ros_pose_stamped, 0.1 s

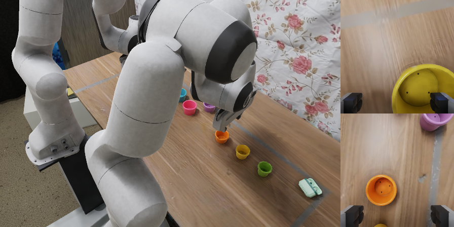R 505 -154 90, 3 0 -100, 99 10 3, 77. L 455 364 49, 0 1 -100, 97 -26 0, 78. Camera -117 -556 837, 45 55 -70, 78 -63 0
right_pose: {position: {x: 0.5052, y: -0.1544, z: 0.0896}, orientation: {x: 0.672, y: 0.741, z: 0.009, w: 0.010}}
right_gripper: {position: 0.0774}
left_pose: {position: {x: 0.4549, y: 0.3639, z: 0.0492}, orientation: {x: -0.793, y: -0.609, z: -0.002, w: 0.002}}
left_gripper: {position: 0.0776}

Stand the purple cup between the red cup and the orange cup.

right_pose: {position: {x: 0.5262, y: -0.1183, z: 0.0822}, orientation: {x: 0.656, y: 0.755, z: 0.000, w: 0.001}}
right_gripper: {position: 0.0780}
left_pose: {position: {x: 0.4516, y: 0.3629, z: 0.0736}, orientation: {x: -0.793, y: -0.609, z: 0.000, w: 0.004}}
left_gripper: {position: 0.0780}
